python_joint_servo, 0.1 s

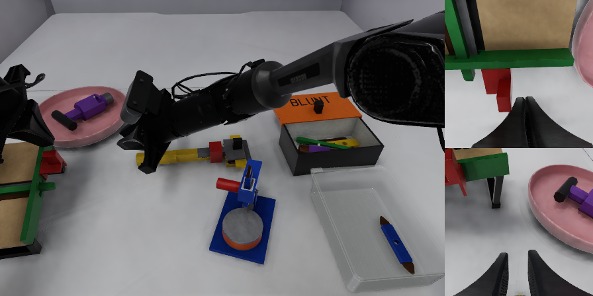R joints 36 140 -96 -89 -34 48, 418 136 73, 21 84 -50, 97 -10 23, 15. L joints 1 100 -62 -20 42 -82, 369 247 119, 25 -23 -94, 97 9 24, 0. Camera -2 -16 427, 74 -4 -67, -5 -100 0
right.servo_j([0.628, 2.439, -1.680, -1.557, -0.591, 0.840])
right.gripper.move(0.015)
left.servo_j([0.015, 1.752, -1.088, -0.347, 0.734, -1.429])
left.gripper.move(0.000)

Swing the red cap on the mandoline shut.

right.gripper.move(0.016)
left.servo_j([-0.018, 1.800, -1.062, -0.360, 0.641, -1.459])
